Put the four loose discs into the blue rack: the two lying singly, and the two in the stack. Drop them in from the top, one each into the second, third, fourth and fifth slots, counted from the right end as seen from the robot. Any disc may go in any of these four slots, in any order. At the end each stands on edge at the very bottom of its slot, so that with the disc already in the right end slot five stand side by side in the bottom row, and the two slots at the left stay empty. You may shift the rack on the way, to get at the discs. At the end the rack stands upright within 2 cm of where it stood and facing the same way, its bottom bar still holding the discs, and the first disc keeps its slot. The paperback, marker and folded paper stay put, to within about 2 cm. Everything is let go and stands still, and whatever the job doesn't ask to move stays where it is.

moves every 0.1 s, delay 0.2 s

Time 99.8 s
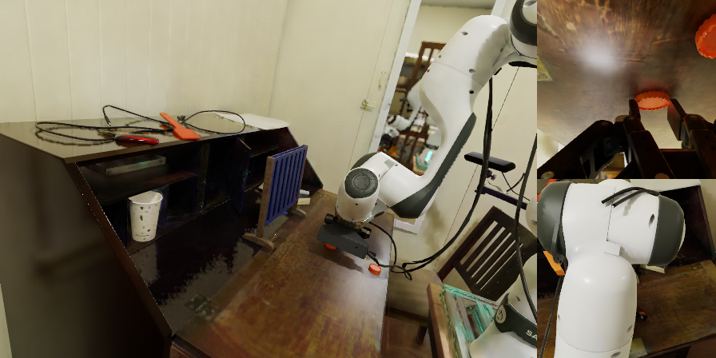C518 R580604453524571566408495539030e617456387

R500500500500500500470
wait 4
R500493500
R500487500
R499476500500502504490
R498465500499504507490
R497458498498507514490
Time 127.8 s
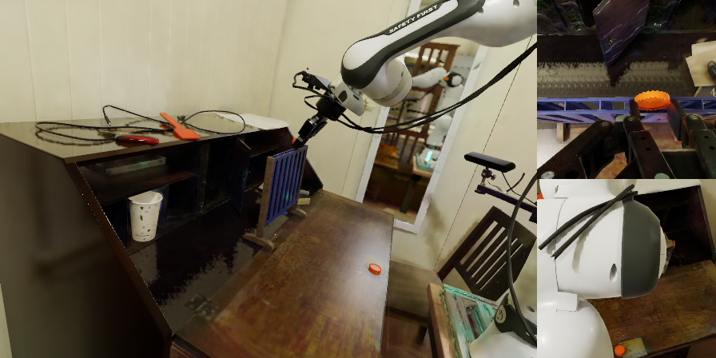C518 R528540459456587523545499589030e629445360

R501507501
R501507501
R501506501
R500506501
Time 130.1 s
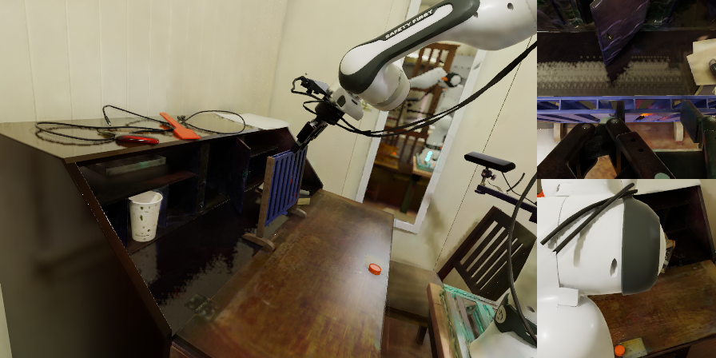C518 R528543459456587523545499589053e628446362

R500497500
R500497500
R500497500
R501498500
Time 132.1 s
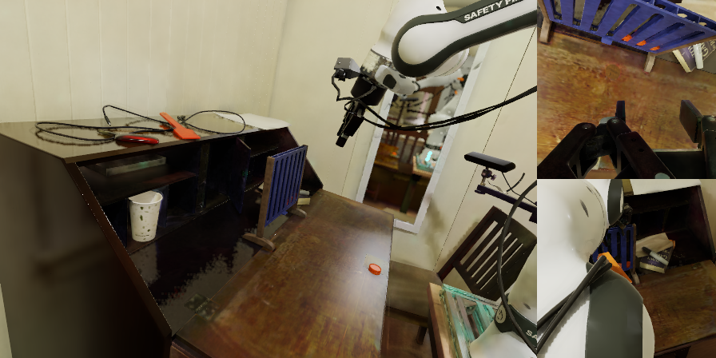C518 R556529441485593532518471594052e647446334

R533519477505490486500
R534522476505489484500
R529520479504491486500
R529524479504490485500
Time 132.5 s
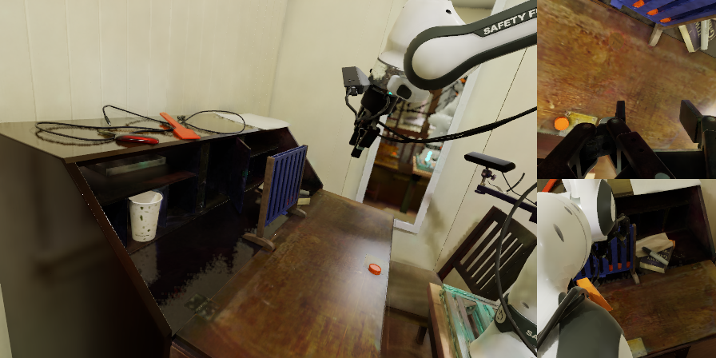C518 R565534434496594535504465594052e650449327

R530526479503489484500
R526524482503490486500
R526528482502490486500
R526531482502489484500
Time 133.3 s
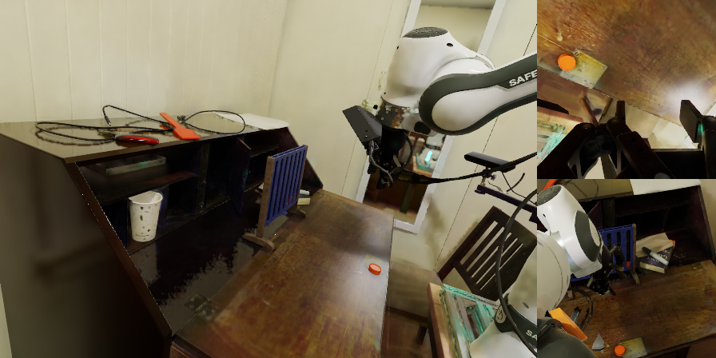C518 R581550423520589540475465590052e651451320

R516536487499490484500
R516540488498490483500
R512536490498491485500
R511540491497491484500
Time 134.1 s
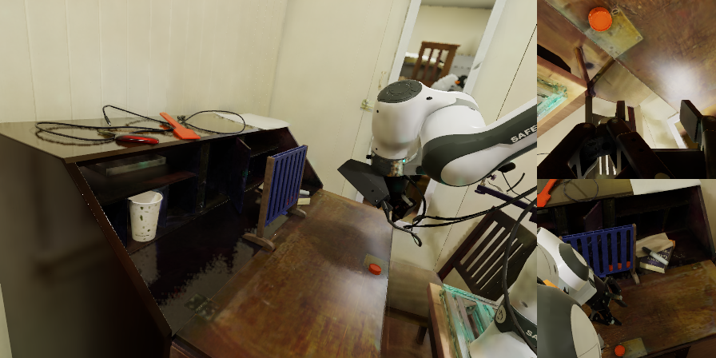C518 R591568417540580544451478584052e642448326

R501543493495494486500
R498545493494495488500
R496544494494497491500
R495543494495497492500
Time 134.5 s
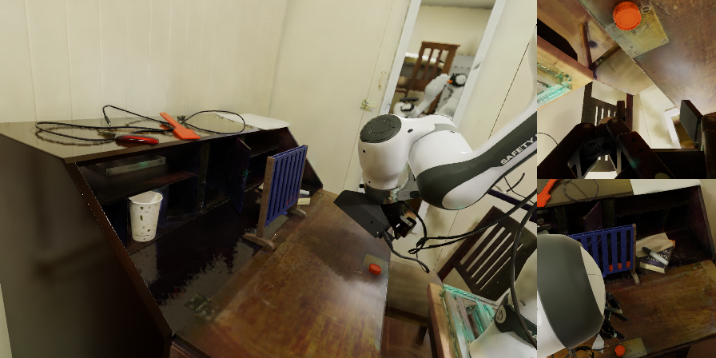C518 R594579416549574546442488581052e632446338

R494534494495499495500
R493531494496499497500
R493527495497500499500
R494525496
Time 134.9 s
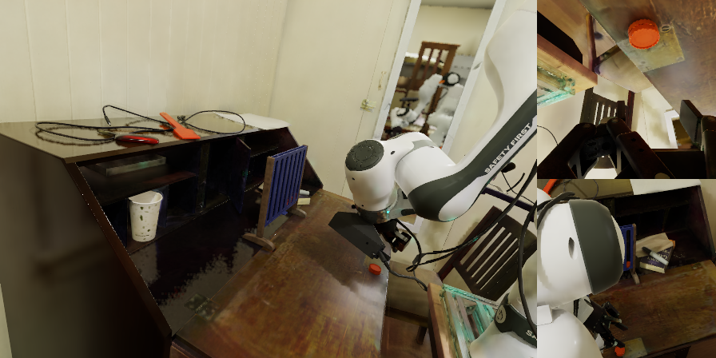C518 R595588415553572545440494580052e624445351

R495523495
R495521495
R496520495
R496518495
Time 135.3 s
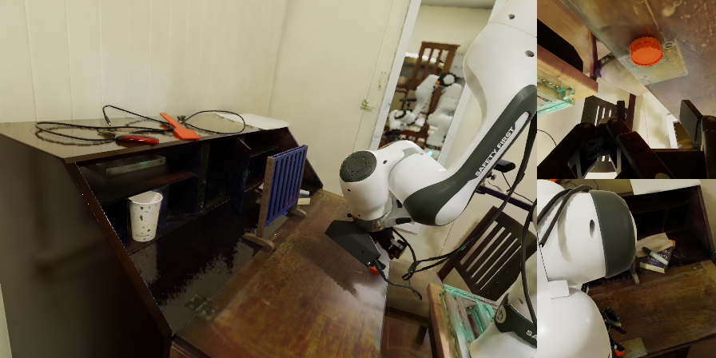C518 R594593415553572545440495580052e621446358

R496518495
R496517495
R497514495
R497512495
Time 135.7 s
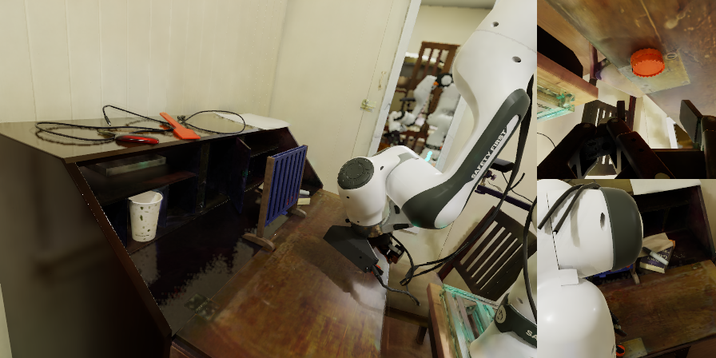C518 R594596415553572545440495580052e619447363

R497509496
R497508496
R498507496
R498507496
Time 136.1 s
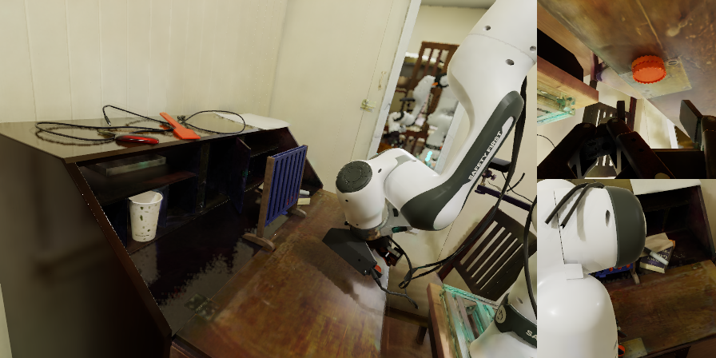C518 R594597415554572544440495580052e618448365

R498507496
R498505497
R498504498
R498502499
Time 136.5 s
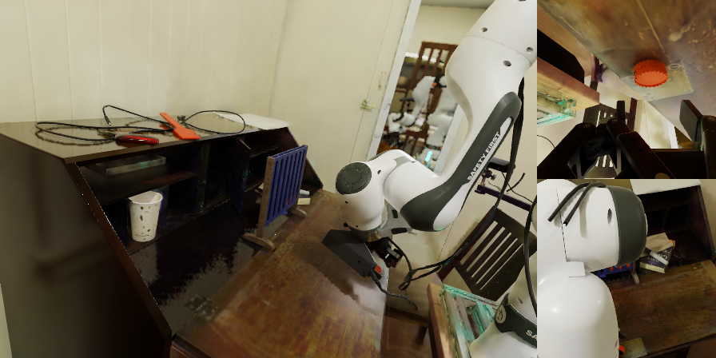C518 R594598414554572544440496580052e618448366

hold
hold
hold
hold
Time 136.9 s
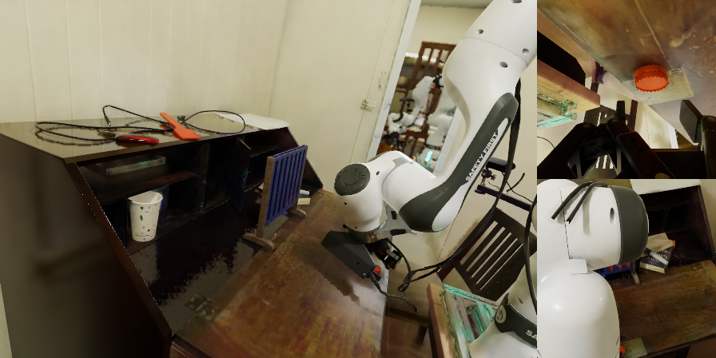C518 R593599414553573543440496580052e617449367

R500503500
R501506500
R501509500
R501511499
R500512498
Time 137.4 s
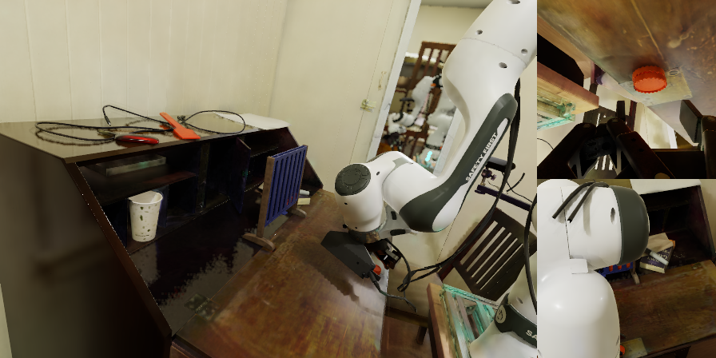C518 R593600415553573544440496580052e616449368

R499511498
R498508498
R497505498
R497502498
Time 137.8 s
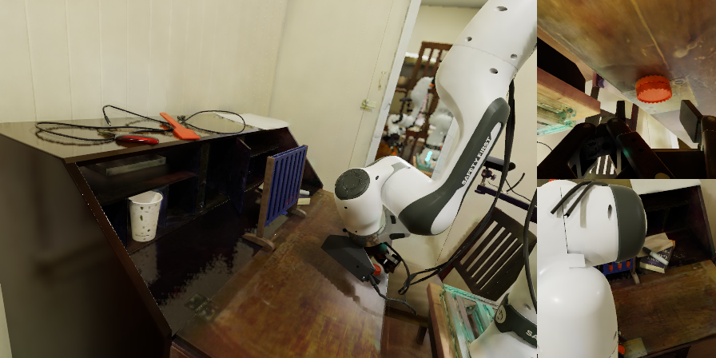C518 R594603415553573542440497580052e614450368

R498501497
R499500497
R499500496
R500501496
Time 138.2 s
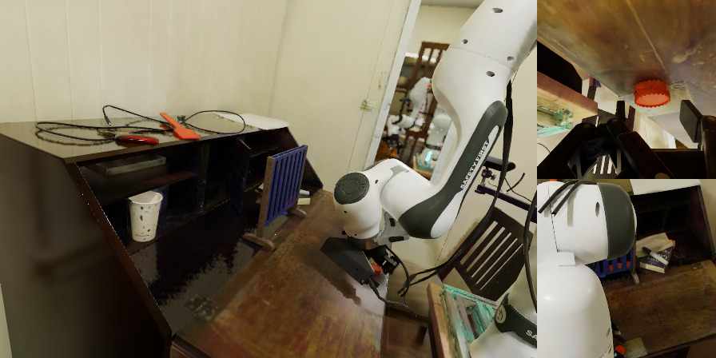C518 R594603415553573544439496579052e611450367

R500501496
R500501497
hold
Re504499503
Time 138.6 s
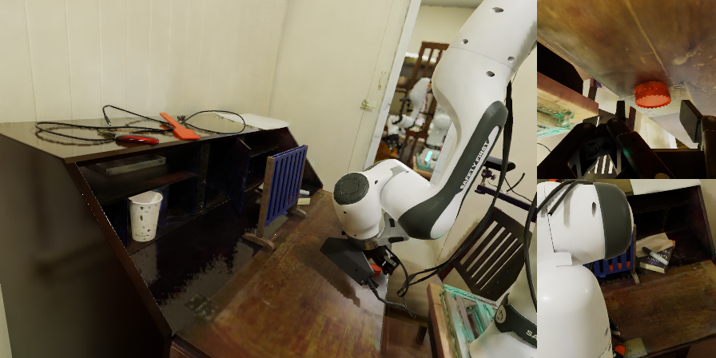C518 R594603414553573544440496580052e611450366

Re504499503
Re504499504
Re504499504
R500500500500499500460
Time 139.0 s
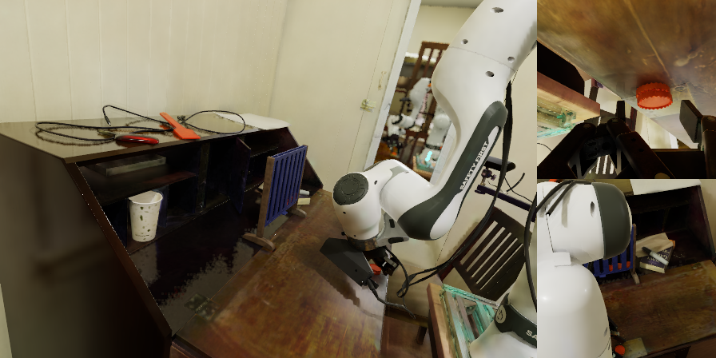C518 R594604414553573544440496580052e611450366

R500500500500499500460
R500499500500499500460
R501499500500499500460
R501500500500500500468
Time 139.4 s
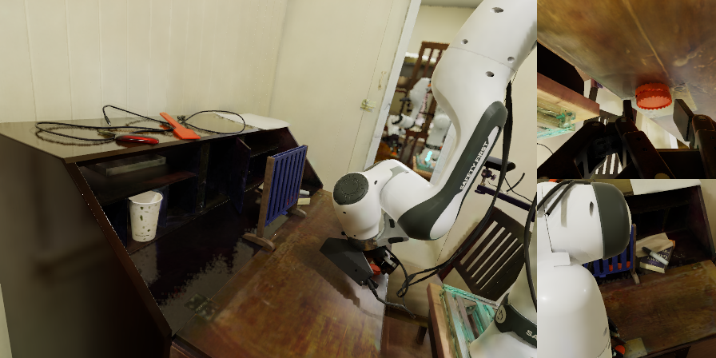C518 R593604414553573544440495580032e610450365

R501500500499500500470
R501500500499500500471
R501500499499500500471
hold
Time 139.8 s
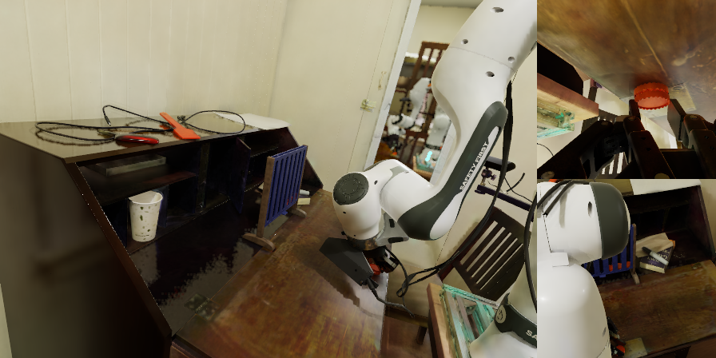C518 R593604415553573544440495580030e610450365

hold
hold
hold
R500490500
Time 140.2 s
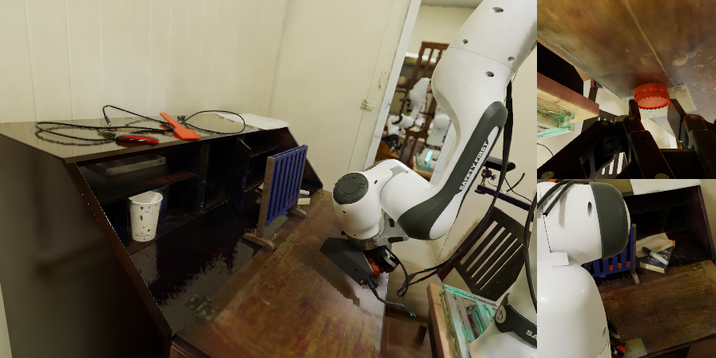C518 R593604414553573543440496580030e611450365

R499481500
R496467502502501504490
R494454505503502507490
R491446507505505513490
R490442509506507519490
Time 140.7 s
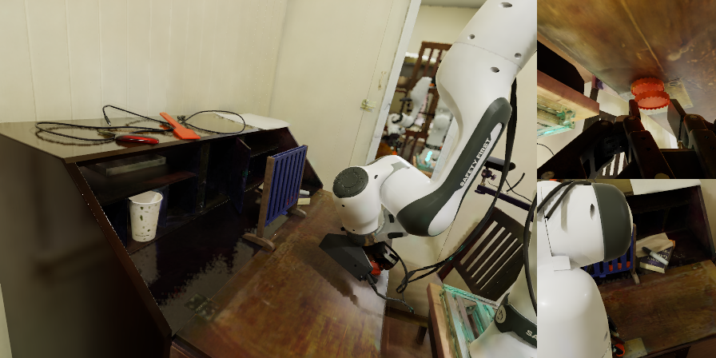C518 R591599415551575543441494581030e617448363

R488442510506509522490
R488444511505510523490
R486447512505512524490e568499463
R484450513504512524490e558502463
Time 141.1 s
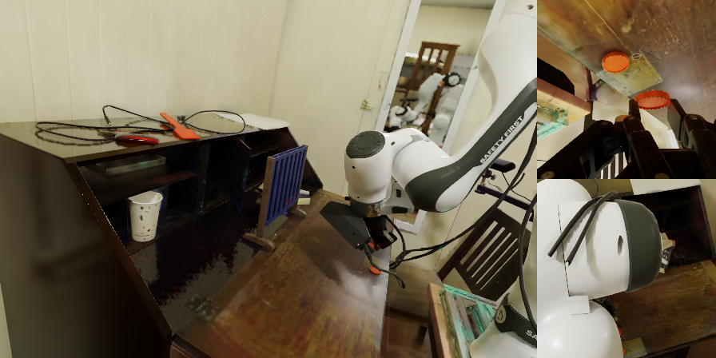C518 R585585418539582543450480584030e634445357

R482453516503512524490
R480455517503512523490
R478457517502513523490
R476458519502513523490e520505474
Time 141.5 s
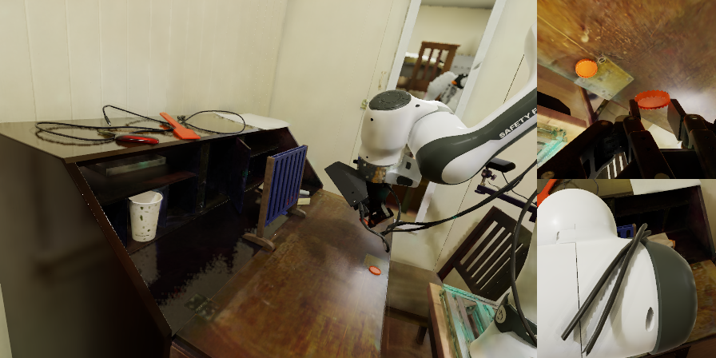C518 R578571421523589540467468589030e649445349

R473459522501514523490e510504477
R473459524500515522490
R471461525499515521490
R469462525498514520490
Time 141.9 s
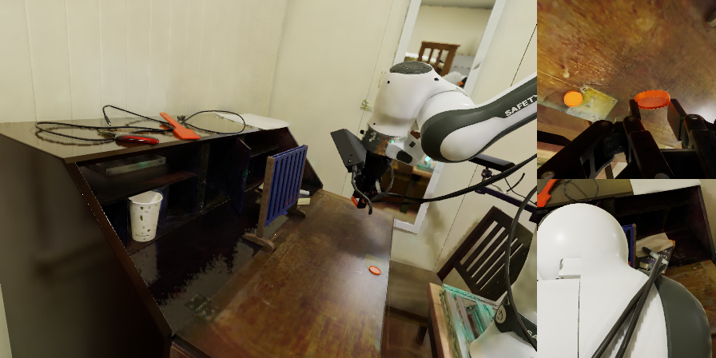C518 R570561425504593537488464592030e655446344

R467464525497514520490e487498494
R467466526496515520490e483497496
R466468528495515519490
R465471529494515518490
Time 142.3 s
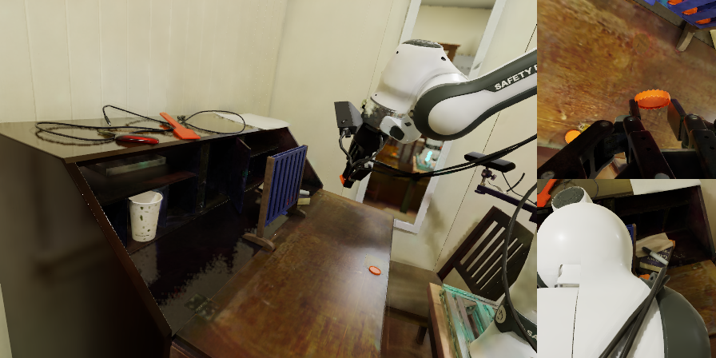C518 R559550430487593533509468594030e656447343

R462475529492514518490
R460478530491514518490e470494516
R470486523493510512490e472495511
R468488523493510511490
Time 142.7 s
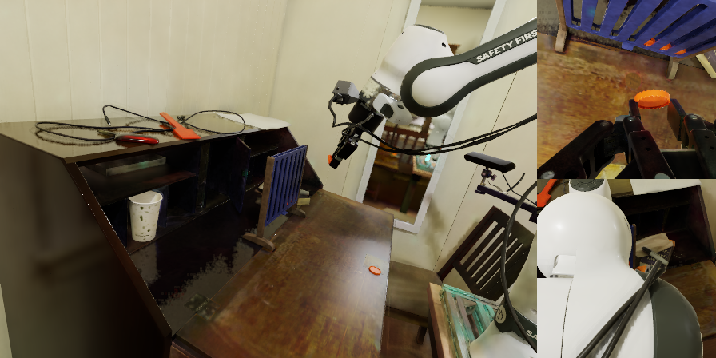C518 R549541437471591529529480594030e652446344

R464488524492511513490
R471491520494508510490
R469493521495506507490
R469496520495505505490e469498518
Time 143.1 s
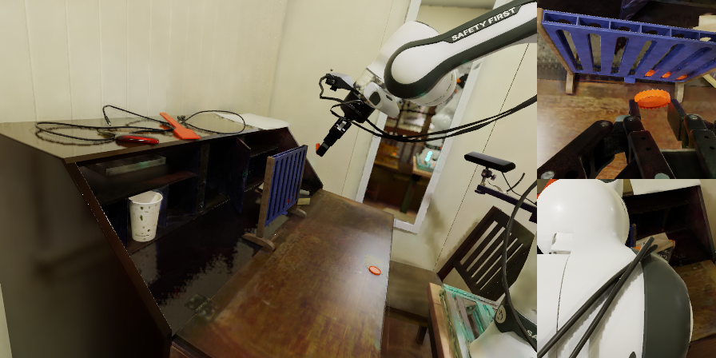C518 R541537442460588525540492591030e647445348

R468496519496504505490e468498517
R474498516497503503490
R478503515
R481505514
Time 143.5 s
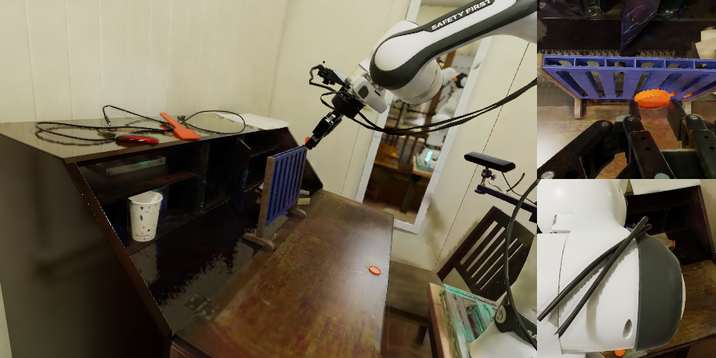C518 R534535445456587523543498590030e642444352

R483506513
R484506512
R485505511
R485504510
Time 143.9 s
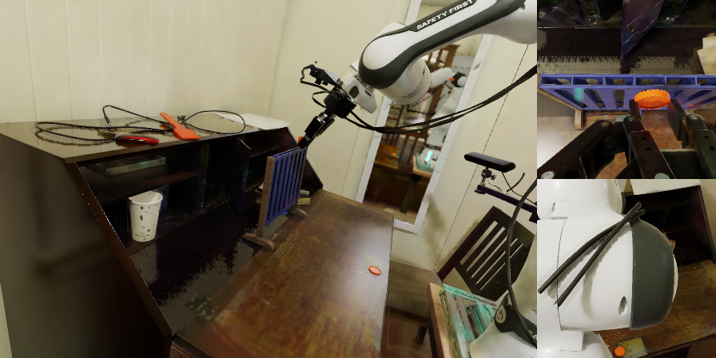C518 R530537448456587523544499590030e637444354

R486504510
R486504510
R488503508
R490502506
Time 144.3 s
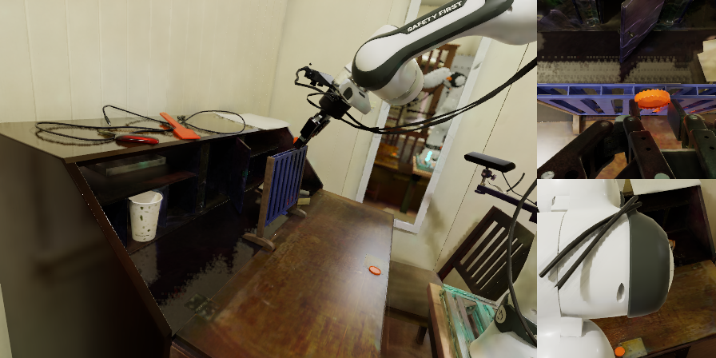C518 R528538449456587523544498590030e635444356

R491501505
R493500504
R493500504
R495501503
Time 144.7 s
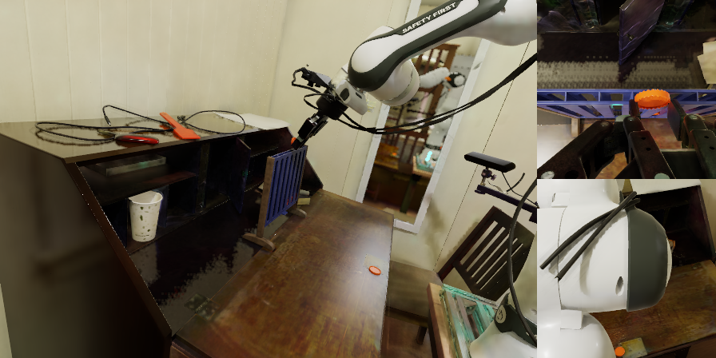C518 R526538450456587523544498590030e633445357

R497501503
R499501502
hold
hold
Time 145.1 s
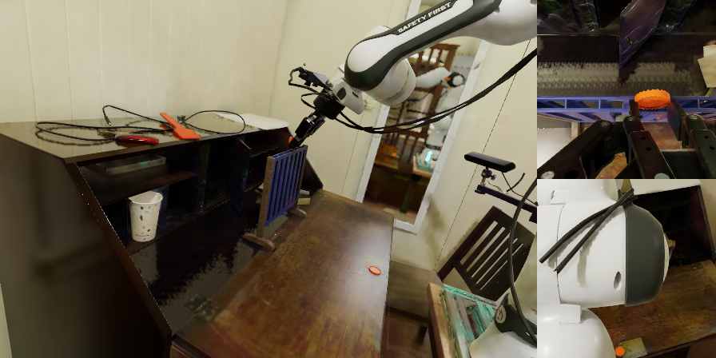C518 R525538451456587524544498590030e632445358

R501500498
R501500498
R501500498
R501500498
R501500498
R501499498
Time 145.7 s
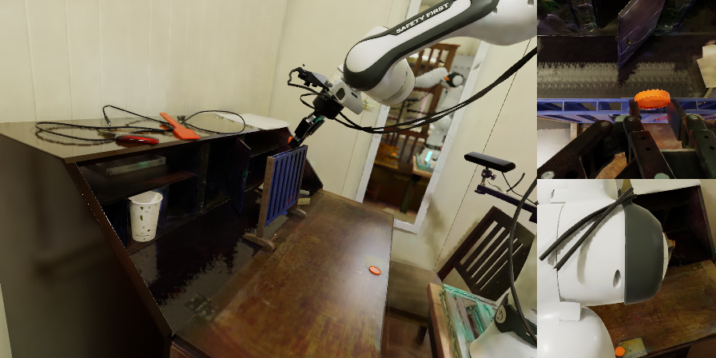C518 R525539451456587523545498589030e631445358

R501499498
R501499499
R502500498
R503502498
R503503498
R503505498
R503506498
R503507498
R501507500
R498507501
R497507502
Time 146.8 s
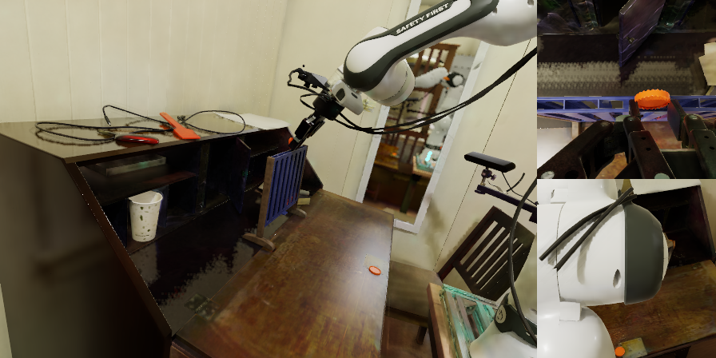C518 R525539451457587523545499589030e631445358

R495506503
R495506503
R495505503
R495505503
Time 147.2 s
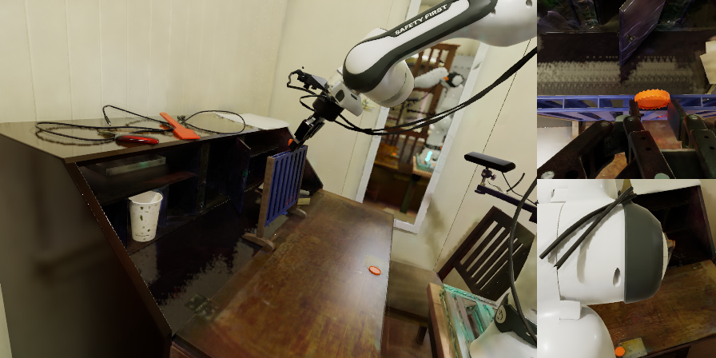C518 R525540451457587522545499589030e631445359

R496504503
R498504503
R499505503
R499505503
R499505503
R499505503
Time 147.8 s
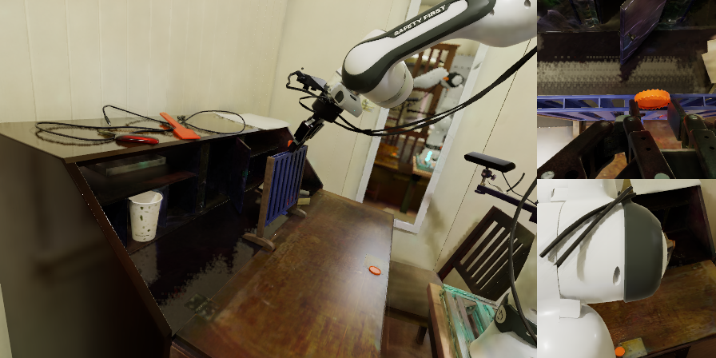C518 R525541451457588522545500589030e630445359

R499505503
R499505502
R500504500
R500503499
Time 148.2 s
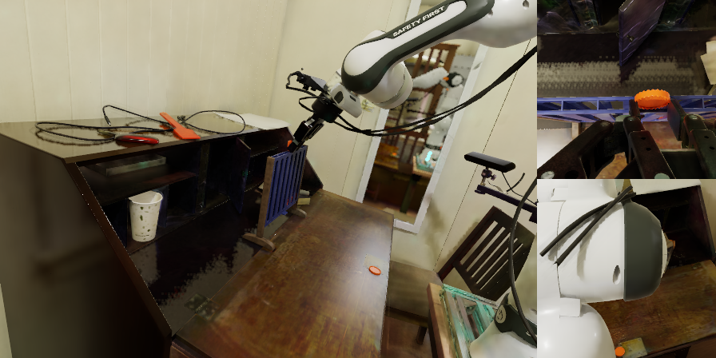C518 R525541451456587523545499589030e630445359

hold
hold
hold
hold
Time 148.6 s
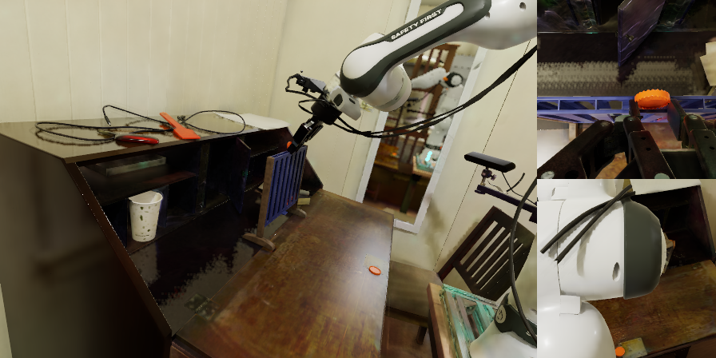C518 R524542451456587523545498589030e630445360

hold
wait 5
R502499500499500500523
R502499500499500500523
R501499500499500500523
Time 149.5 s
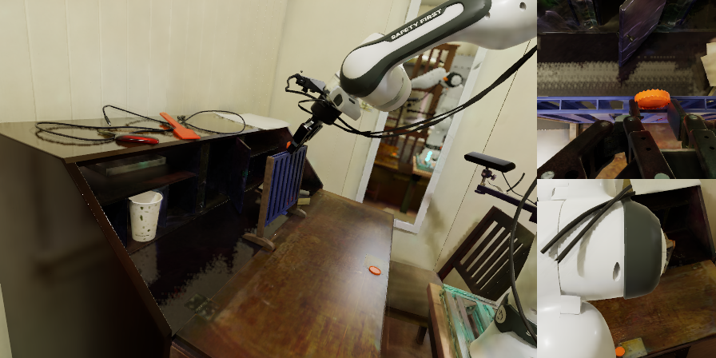C518 R524542451456587523545499589030e630445360

R501499499500500500516
R500499498500500500507
hold
hold
